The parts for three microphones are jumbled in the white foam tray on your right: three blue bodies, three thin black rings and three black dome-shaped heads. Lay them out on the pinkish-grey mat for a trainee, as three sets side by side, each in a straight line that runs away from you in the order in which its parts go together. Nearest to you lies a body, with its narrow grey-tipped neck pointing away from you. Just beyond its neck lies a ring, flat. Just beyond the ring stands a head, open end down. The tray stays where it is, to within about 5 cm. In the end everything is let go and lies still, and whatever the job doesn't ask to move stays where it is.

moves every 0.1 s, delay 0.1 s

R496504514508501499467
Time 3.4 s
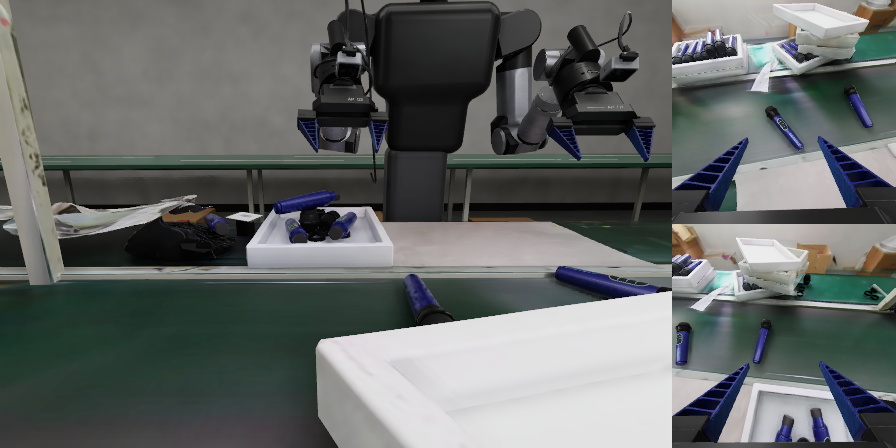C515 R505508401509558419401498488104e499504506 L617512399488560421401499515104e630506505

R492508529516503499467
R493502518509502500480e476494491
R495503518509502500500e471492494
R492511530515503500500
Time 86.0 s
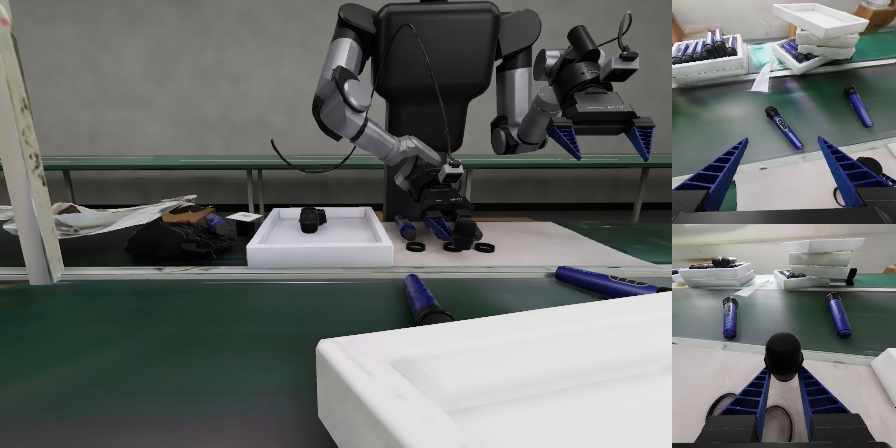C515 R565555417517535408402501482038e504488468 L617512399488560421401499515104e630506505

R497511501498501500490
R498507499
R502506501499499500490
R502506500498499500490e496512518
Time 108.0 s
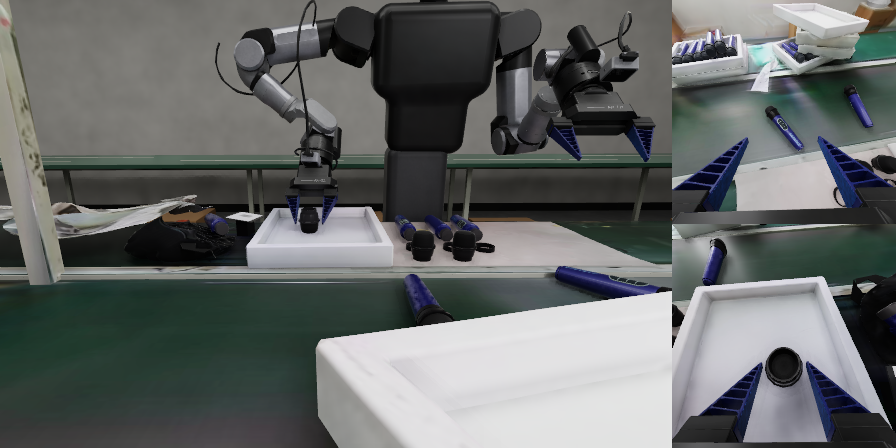C515 R483554451495567426400501508065e443455506 L617512399488560421401499515104e630506505

hold
hold
hold
hold
R500500500501500500460
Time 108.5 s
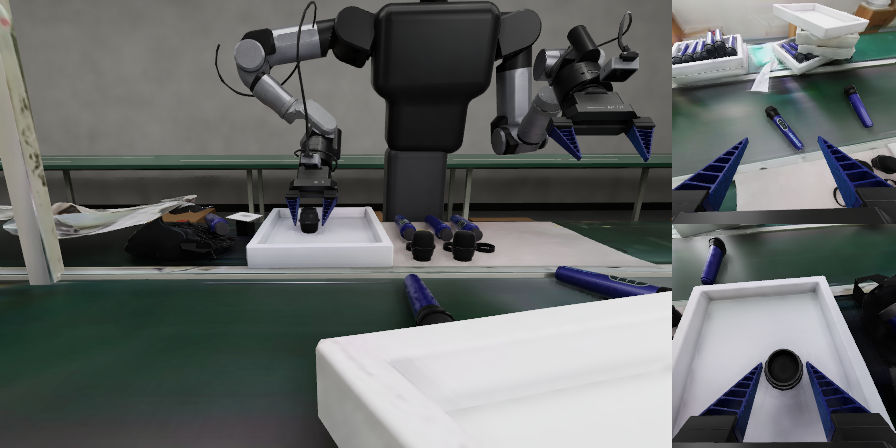C515 R483555451495567426400501508065e443455506 L617512399488560421401499515104e630506505

R500500500501500500460
R500499499500500500460
R499499500500500501460
R499499500500500501460
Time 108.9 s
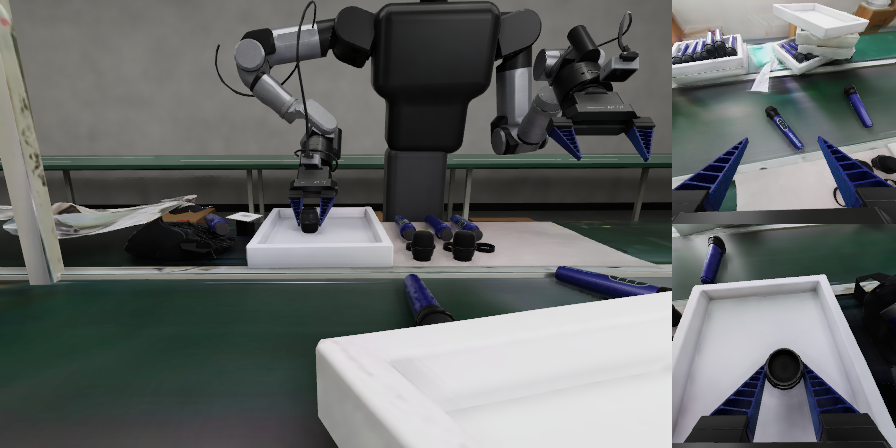C515 R483555451495568427400501508050e443455505 L617512399488560421401499515104e630506505

R500499500500500500460
R500496501507502496490
R500493501513503492490
R501488498515503491490
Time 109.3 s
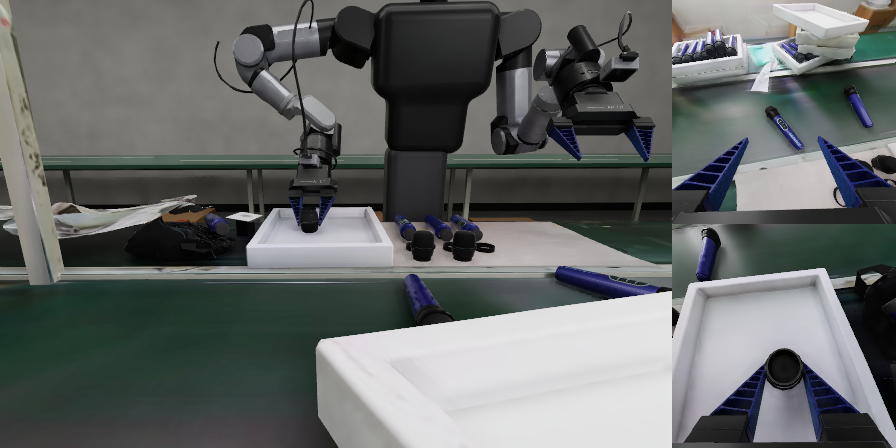C515 R483555452495572430400502509050e443453505 L617512399488560421401499515104e630506505

R501488498515504492490
R501487496514504492490
R501488497515504492490
R500487496515505493490
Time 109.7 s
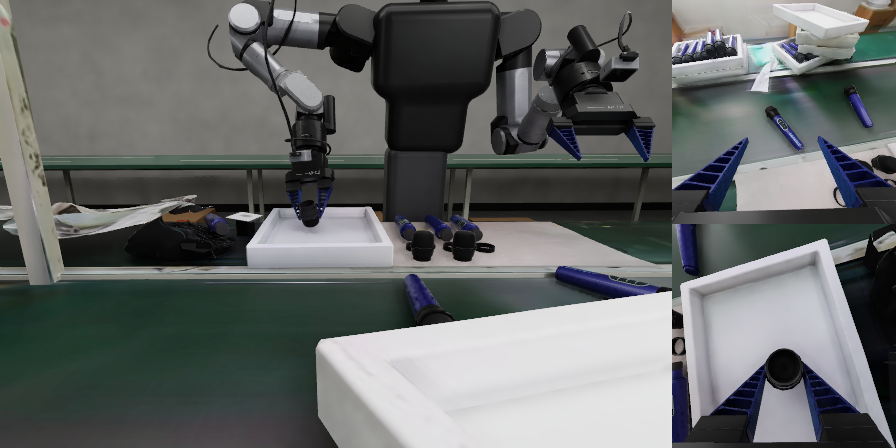C515 R484552453503588453403513518050e441437500 L617512399488560421401499515104e630506505

R499487496514505494490
R498489498515505494490
R498491498515505494490
R497498497516506495490
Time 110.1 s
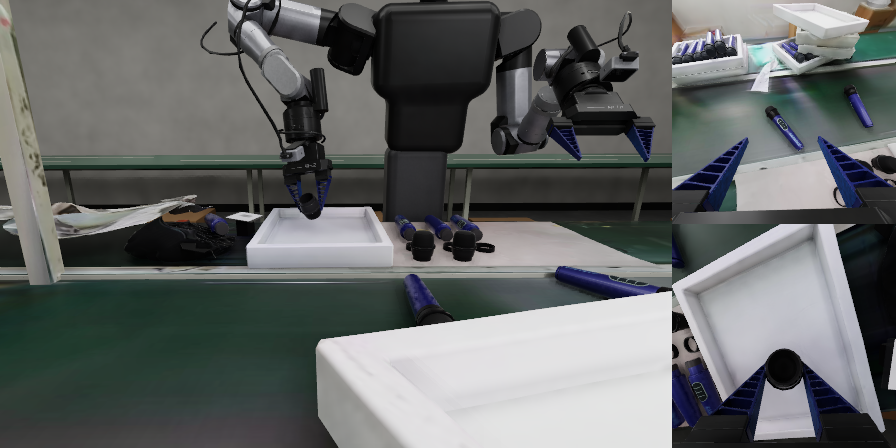C515 R485547454510596475406517529050e442430497 L617512399488560421401499515104e630506505

R497506498516506496490
R498510499516506496490
R497510500517506496490
R497509498517506496490
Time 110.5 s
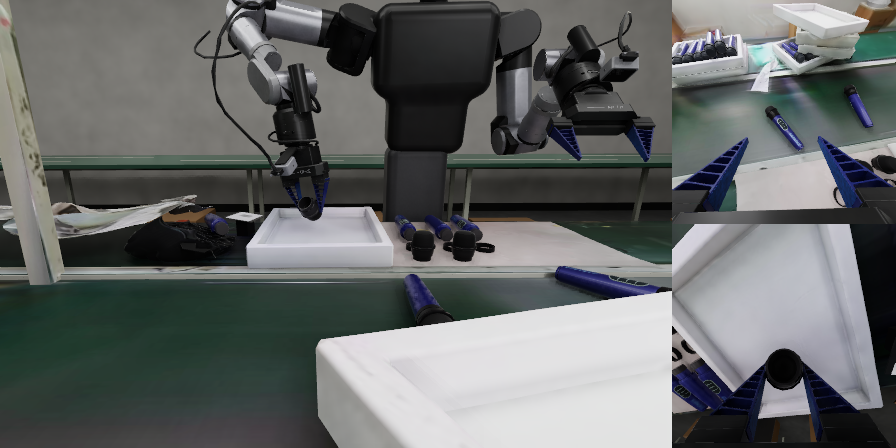C515 R485549454516599498410516541050e444433490 L617512399488560421401499515104e630506505

R497509498517506497490
R497505498510504499490
R497505498508503499490e506517492
R499505501511503498490e508520489
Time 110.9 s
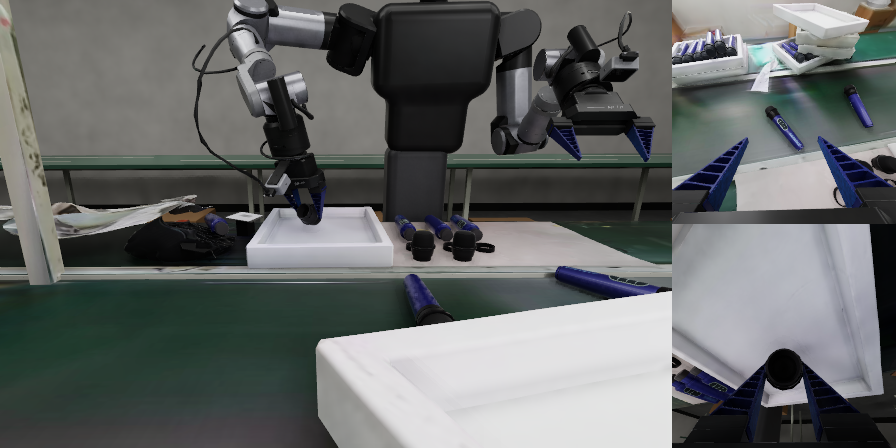C515 R484552454521596517413510549050e448441482 L617512399488560421401499515104e630506505

R500507501511504498490
R498506500511504499490
R498506500511504499490
R498506499511504499490
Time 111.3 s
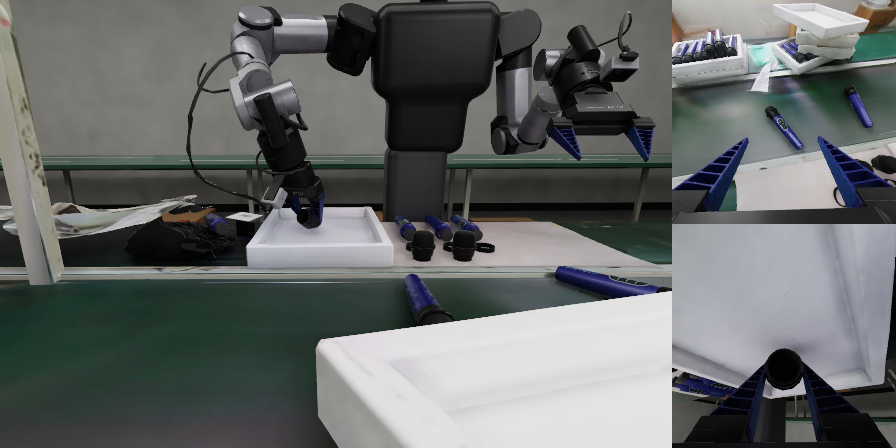C515 R485555455525592531416504554050e452449477 L617512399488560421401499515104e630506505

R498504500507502500490
R498502499
R498500501
R499500502
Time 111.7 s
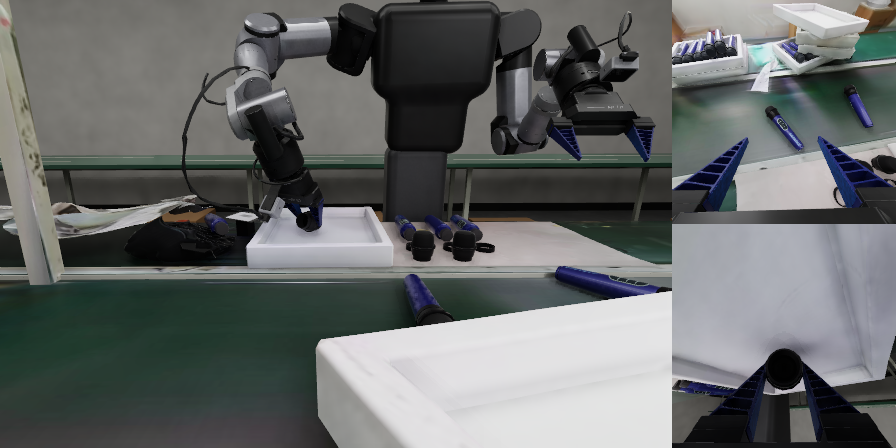C515 R484556454526589537418500557050e456453473 L617512399488560421401499515104e630506505

R499500502
R499500502
R499500502
R499500502
R499500502
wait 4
R499500500500500500520
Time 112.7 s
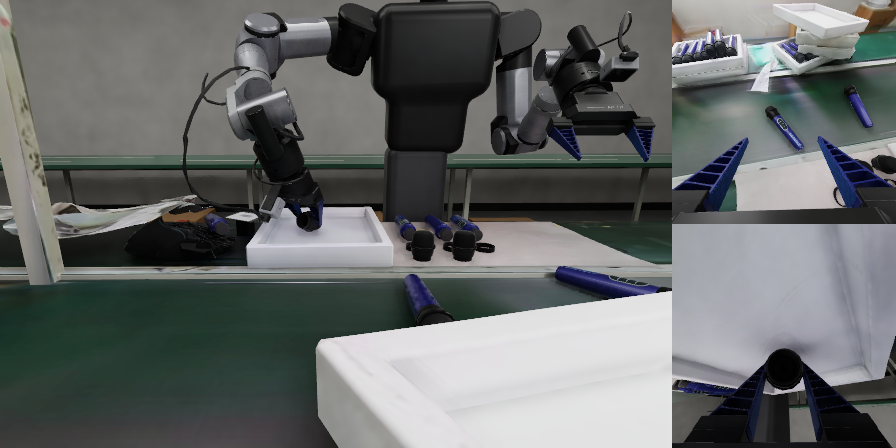C515 R484556454526589538417500556050e456453473 L617512399488560421401499515104e630506505

R499500500500500500520
R499501499493501505516
R498501499487501509500
R501499501484499510500
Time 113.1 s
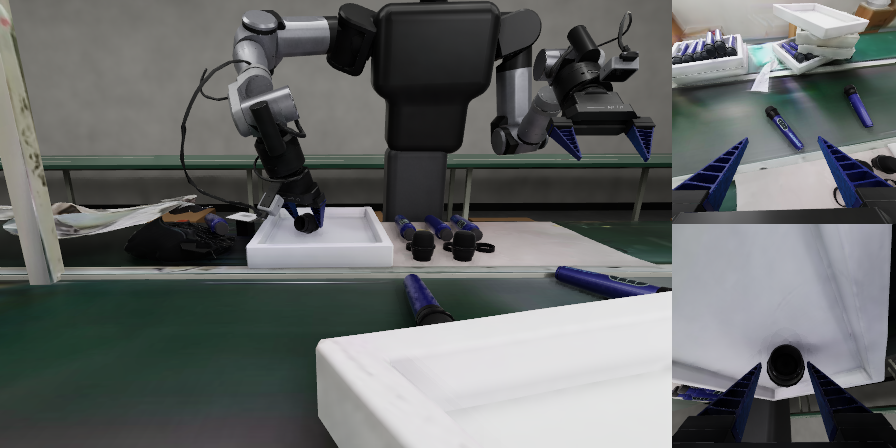C515 R483556454521593531418499558068e453450475 L617512399488560421401499515104e630506505

R503500500484498510500
R504499500484498510500
R504499500484499510500
R504499501485499509500
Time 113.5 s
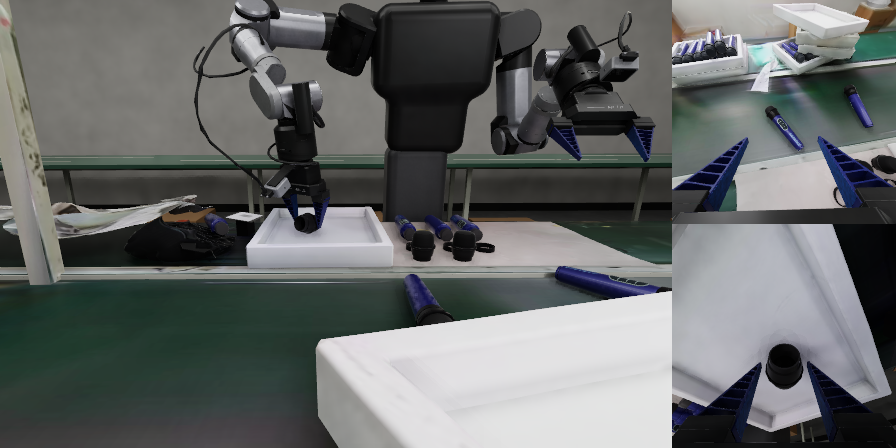C515 R482557453504600507418499557068e448442481 L617512399488560421401499515104e630506505

R504499502485499509500
R504500502485499510500
R503501504485499510500
R504501504485499510500
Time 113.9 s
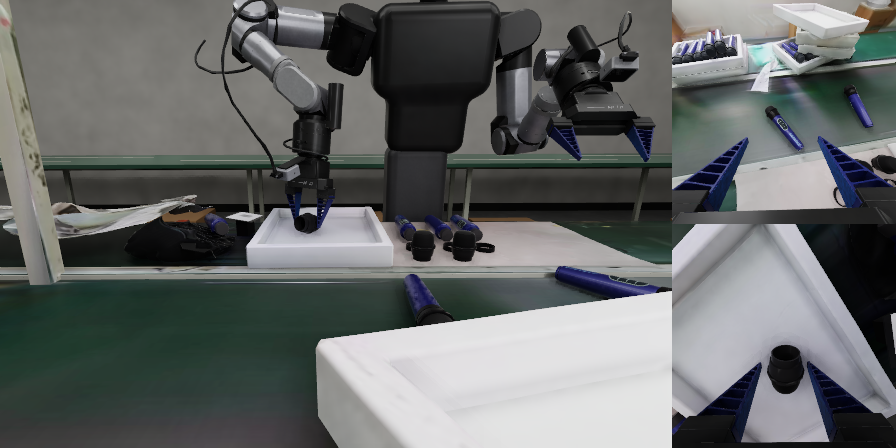C515 R482556451488598483418500557068e447441484 L617512399488560421401499515104e630506505

R504501505486499510500
R504501504486499510500
R503502504485500510500e506538506
R503502504485500510500e509542508
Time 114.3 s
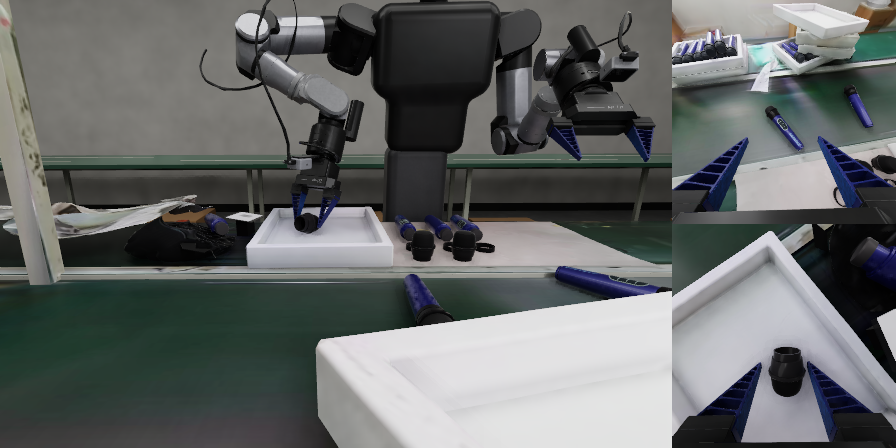C515 R482556450473588460417500556068e448451485 L617512399488560421401499515104e630506505

R502502504486501510500
R501502503486500510500
R500502503485500511500
R500502503485500511500
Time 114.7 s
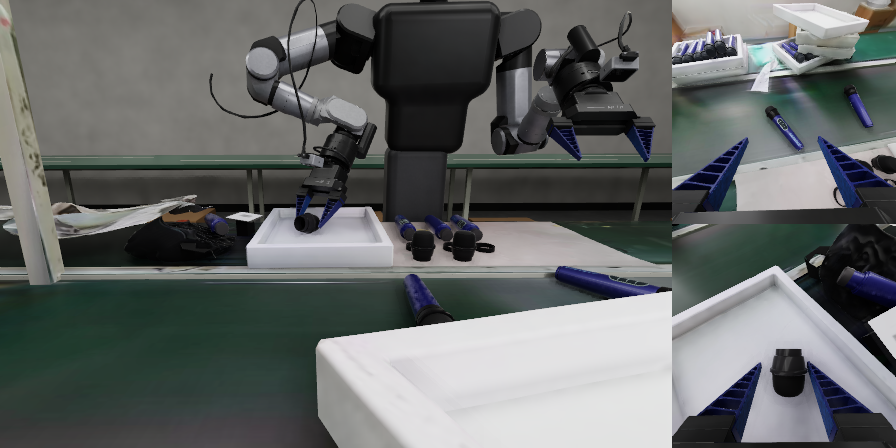C515 R482555450462573444417501556068e453466487 L617512399488560421401499515104e630506505

R500503504485500511500
R499502503485501512500e520538526
R499502503485501511500e519536539
R497503503491502506500
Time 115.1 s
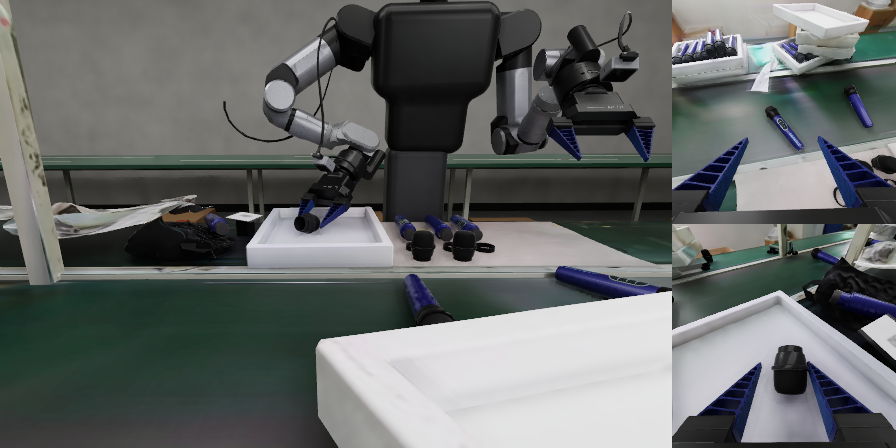C515 R482554449451548427417501556068e462482493 L617512399488560421401499515104e630506505

R497503503
hold
hold
hold
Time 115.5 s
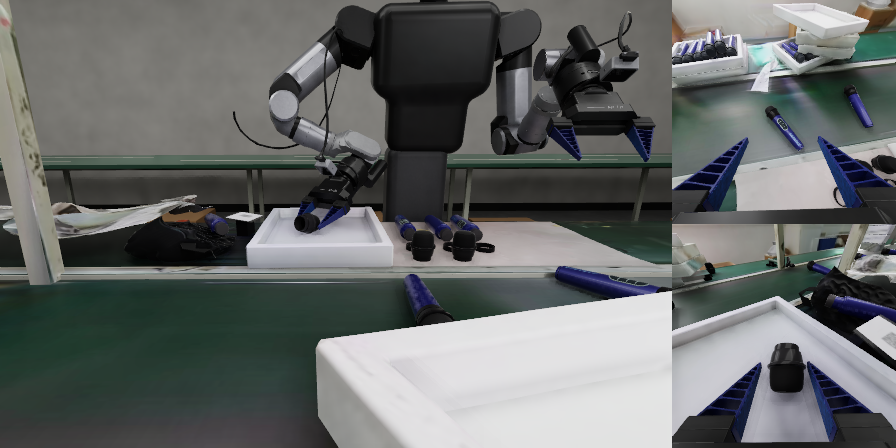C515 R481555450449542425418500557068e464486499 L617512399488560421401499515104e630506505

R501500500500500500460
R501500500500500500460
R500500500500500500460
R500500500500500500460
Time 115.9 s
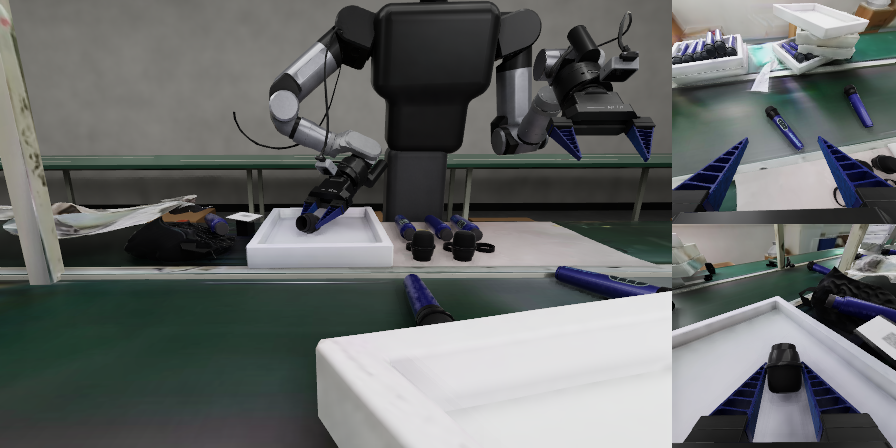C515 R482555450449542425418500557050e464486499 L617512399488560421401499515104e630506505

R500500500500500500460
R500500500500500500460
R501494498500499499490
R502488496500498497490
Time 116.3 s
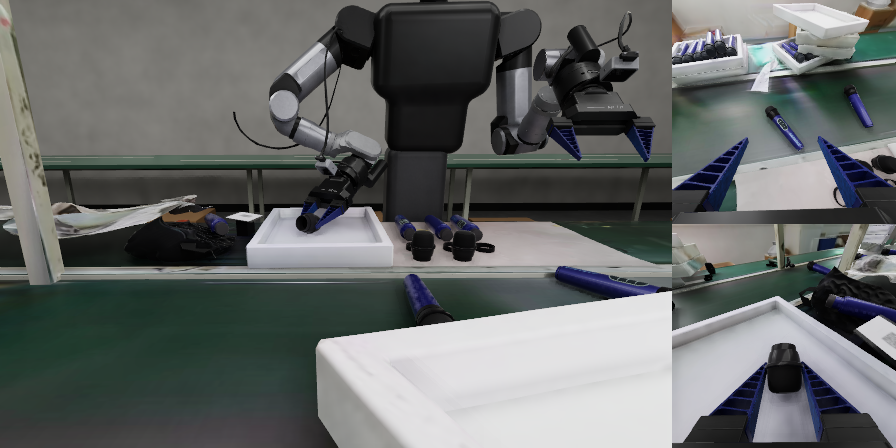C515 R482555450449542425418500557050e463486499 L617512399488560421401499515104e630506505

R511482488499497490490e484486509
R521481482500495484490e481483511
R526484482500497481490
R528487483500498481490
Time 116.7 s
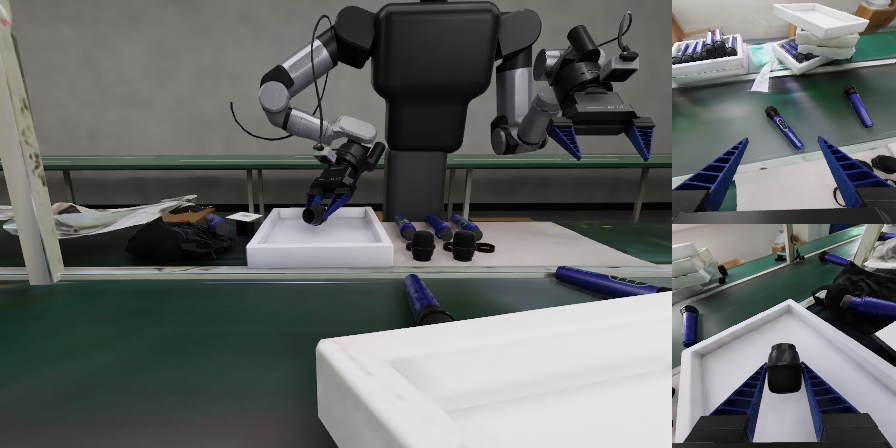C515 R488549445460550423416514552050e458481501 L617512399488560421401499515104e630506505

R531488482501499480490
R531488482501500480490e493491500
R532488482501501481490e496496501
R530491485503502481490
